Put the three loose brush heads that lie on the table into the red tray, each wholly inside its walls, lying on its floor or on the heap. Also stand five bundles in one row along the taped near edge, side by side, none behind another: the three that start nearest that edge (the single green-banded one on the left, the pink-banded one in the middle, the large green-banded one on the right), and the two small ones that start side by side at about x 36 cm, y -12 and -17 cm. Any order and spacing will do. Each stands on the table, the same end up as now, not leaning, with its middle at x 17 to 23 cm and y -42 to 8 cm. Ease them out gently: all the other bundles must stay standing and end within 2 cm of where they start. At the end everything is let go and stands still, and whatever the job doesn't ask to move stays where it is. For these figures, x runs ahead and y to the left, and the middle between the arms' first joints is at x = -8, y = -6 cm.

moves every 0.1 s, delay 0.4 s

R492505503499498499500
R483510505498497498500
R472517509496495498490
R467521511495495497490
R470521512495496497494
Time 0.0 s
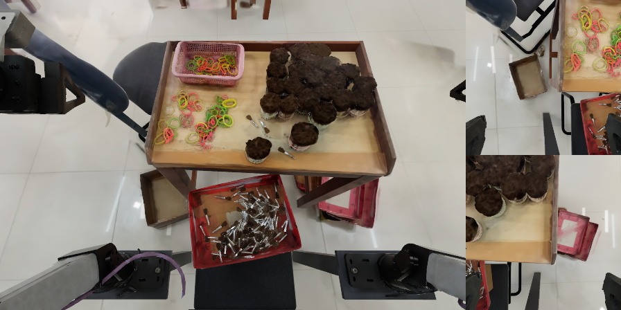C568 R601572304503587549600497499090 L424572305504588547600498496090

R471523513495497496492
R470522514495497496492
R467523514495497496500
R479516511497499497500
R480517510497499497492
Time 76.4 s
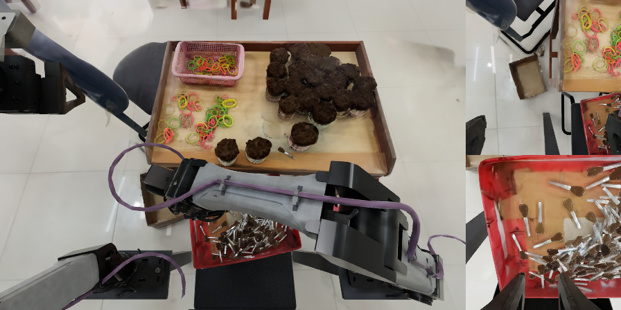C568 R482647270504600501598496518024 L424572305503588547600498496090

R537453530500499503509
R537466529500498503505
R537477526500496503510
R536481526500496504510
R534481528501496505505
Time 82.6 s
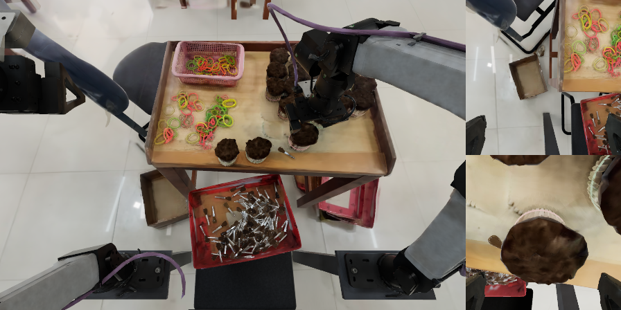C568 R548626318504600497598497520083 L424572305503588547600498496090

R498512503502500502500
R498509504503500502500
R499511502
R499512500
R499511501501500502500
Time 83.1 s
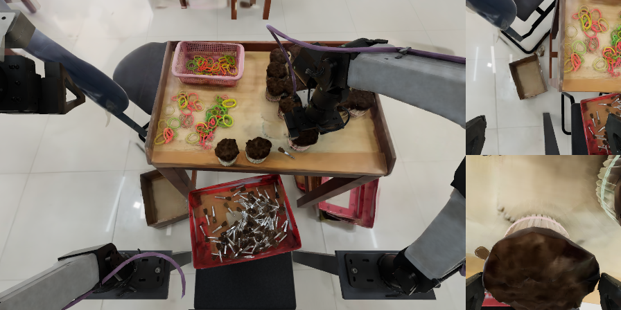C568 R549633317503600498598497520083 L424572305503588547600498496090

R499511501
R500509500501500501494
R500506500500500501494
R500505499500500501488
R500503499500500501488
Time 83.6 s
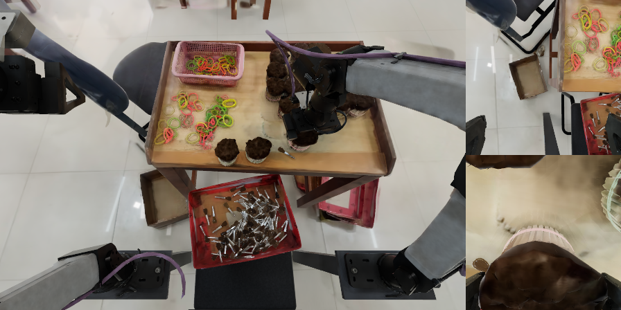C568 R548636318502600501598498519083 L424572305503588547600498496090

R500503498499500501488
R500503498499500501488
R501502498499500500488
R501502498499500500488
R501502498499500500494
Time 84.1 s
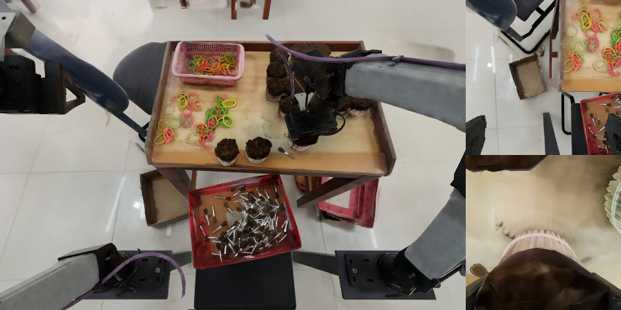C568 R548637318501600502598498519066 L424572305504588547600498496090

R501502498499500500494
R501502498499500500494
R501502498499500500504
R500502498
R501502498
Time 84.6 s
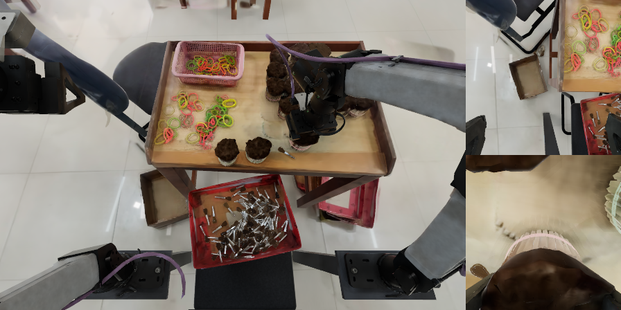C568 R548638318501600502598498519062 L424572305504588547600498496090

R501502498
R501502498
R500502498
R501502498
R501502498
R501502498
R501502498
R501502498
R501502498
R501502498
R501502499
R501491498
R501479498
R507471493
R511464490500499500500
R518462486503498502500
R524463480506498503500
R520470482505498502500
R518481484505498502500
R515490489506497502500
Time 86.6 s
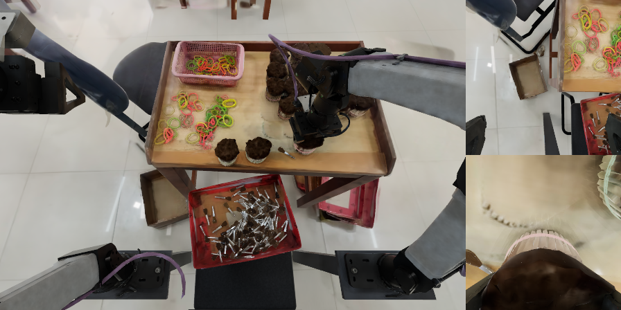C568 R551636315503600497598497519062 L424572305504588547600498496090

R513492490506497502500
R507495499507498503500
R500497509509498504500
R498501510509498503500
R497497510508499503500
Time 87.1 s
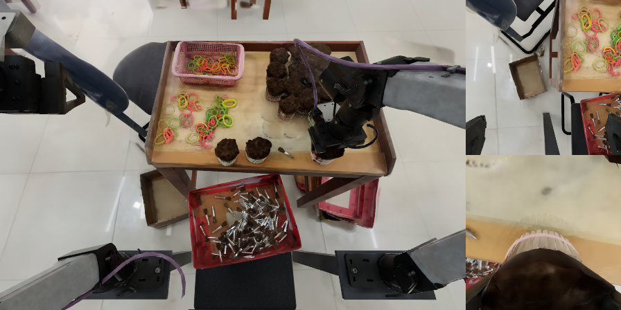C568 R561633304503600496598497520062 L424572305504588547600498496090

R495495512508499503500
R494494513508500503500
R495496511507500502500
R495499510506500502500
R496502509505500502500
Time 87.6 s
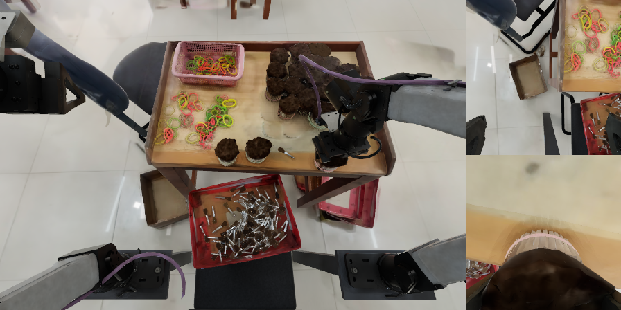C568 R564637302503600497598498522062 L424572305504588547600498496090

R496504509505500502500
R496504509505500502500
R496504509504500502500
R495504509504500501500
R496504509504500501500
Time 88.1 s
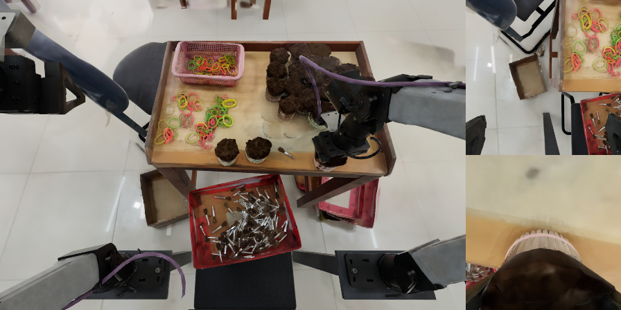C568 R564637302502600499598498522062 L424572305504588547600498496090

R496504509504500501500
R496504509504500502500
R495504509504500502500
R495504509504500501500
R496504509504500501500
R496504509504500501522
R496504509504500502522
R495502509504500502514
R496497508504500501500
R496496508503500501500
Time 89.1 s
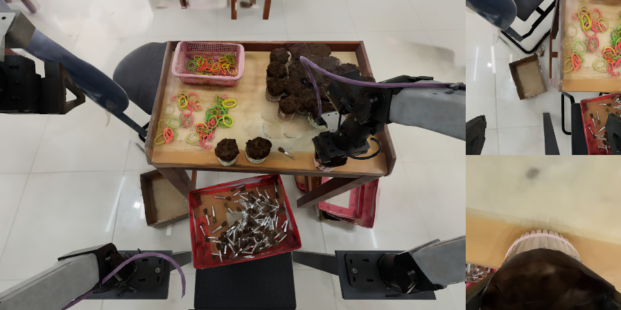C568 R564638302502600500598498522066 L424572305504588547600498496090

R496495506
R496482506
R496468506
R496451507503499501500
R496437508504499502500
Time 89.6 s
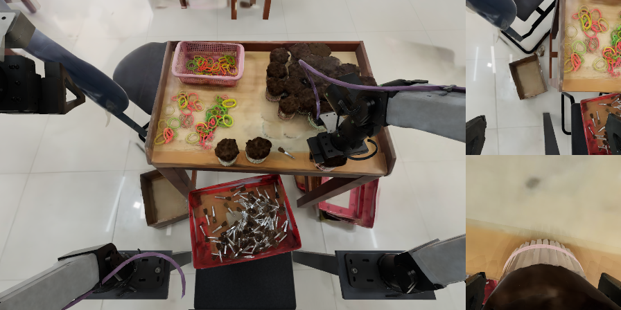C568 R564640303501600501598498522083 L424572305504588547600498496090

R493440505505496502495
R491450501503493502495
R485467497502487502488
R479477497502482503488
R471484499503477504488
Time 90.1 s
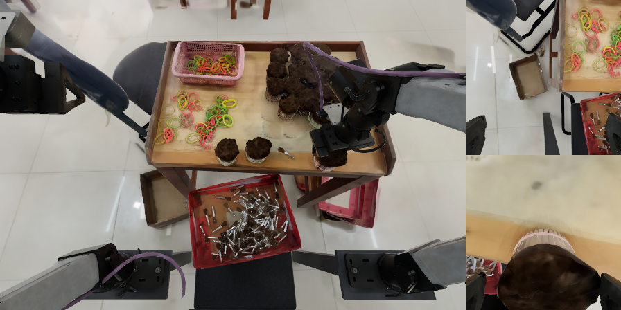C568 R563630305501600502597498522082 L424572305504588547600498496090

R468487502504475505488
R467489505505474505488
R466493506505474505488
R465496508506474505488
R465497509506474506488
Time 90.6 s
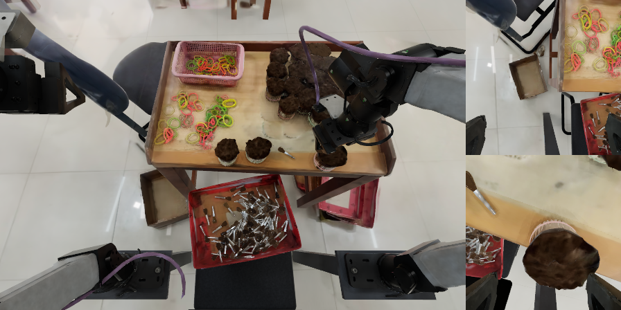C568 R559623304500600502592500539063 L424572305504588547600498496090

R468500510506475506488
R470503511507476506488
R475509511507482505491
R479513510506487505500
R483516507505491504500
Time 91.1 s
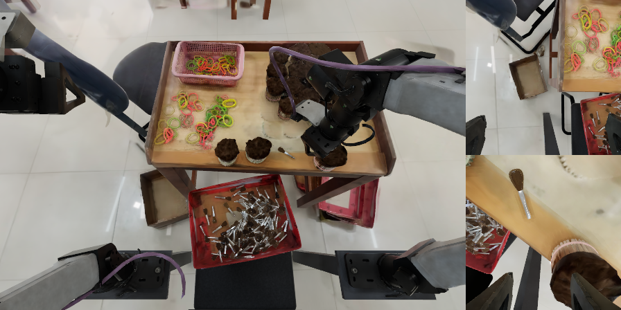C568 R549624303497600502576501565040 L424572305504588547600498496090

R486511506504494504500
R486507507504495504500
R486504507504497504500
R487505506504497504500
R488506504503498503500
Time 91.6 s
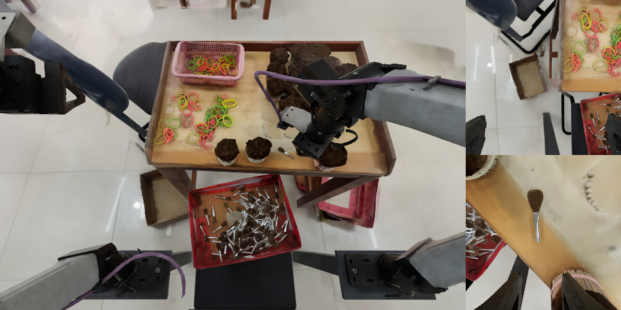C568 R545631305494600504563500578029 L424572305504588547600498496090

R489505504503498503500
R488505505503498503500
R489505505503499503500
R489502504502499503500
R490499503502499503500
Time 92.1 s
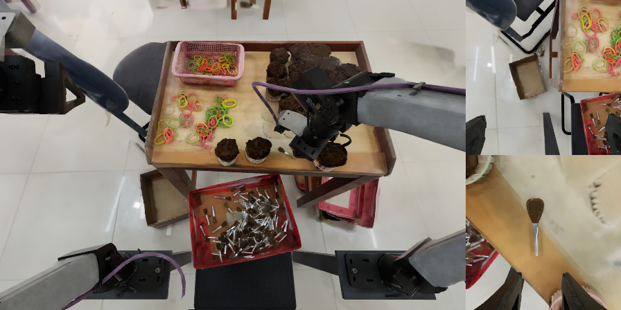C568 R544635306493600506561499579029 L424572305504588547600498496090

R490496503502499503500
R490495503502499503500
R491495502502499503500
R491495502502499503500
R491495502502499503500
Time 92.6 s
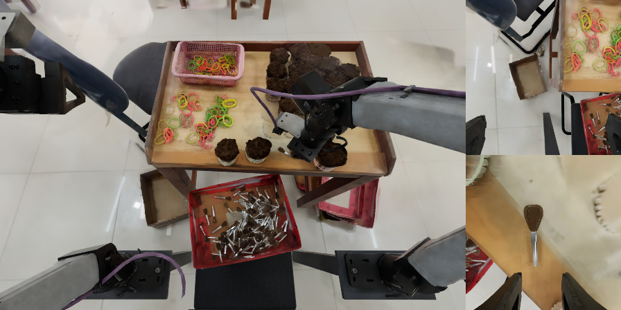C568 R543638306492599507561499579029 L424572305504588547600498496090

R490495502502498503500
R490494502502499503500
R491494502502499503500
R491494502502499503500
R491494502502499503500
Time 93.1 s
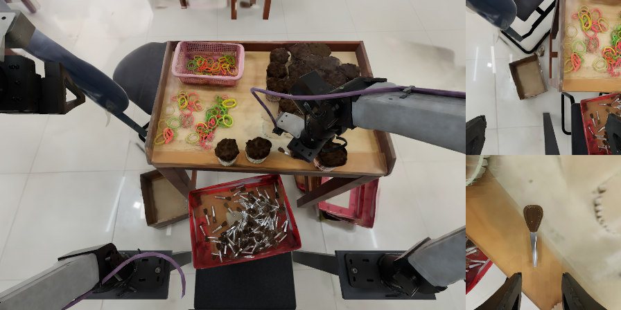C568 R543638306492599507561499579029 L424572305504588547600498496090

R490494502502499503500
R490494502502499503500
R491494502502499502500
R493494502
R493494503
R493494503
R493494503
R493494503
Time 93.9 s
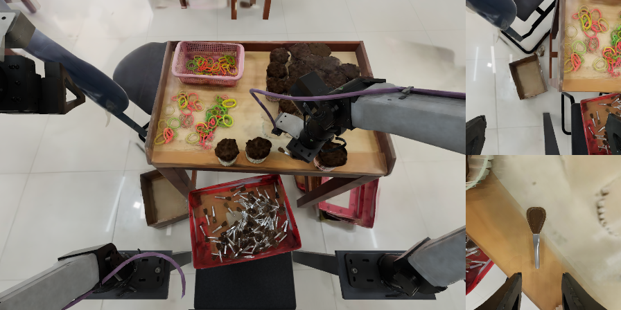C568 R543638306492599507561499579029 L424572305504588547600498496090

R493494503
R493494503
R494494504
R496494504
R496494504
R497494504
R496497504
R495500504502500503500
R495501504502500503500
R496504503502500502500
R497508500502500502500
R498508499
R498509499
